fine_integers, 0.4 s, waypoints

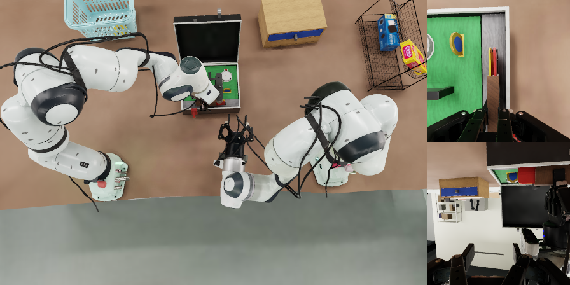R 141 -89 231, 99 -16 0, 16 99 0, 63. L 263 38 95, -1 -11 -99, -100 3 1, 17. Camera -156 16 1217, 20 0 -98, -6 -100 -1
14120,-8871,23106,1207,15683,-1278,6326,26330,3836,9533,21277,-21990,1073,1676

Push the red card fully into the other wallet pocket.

14108,-8874,23097,1211,15684,-1279,6278,26297,4045,9587,21289,-21991,1077,3176
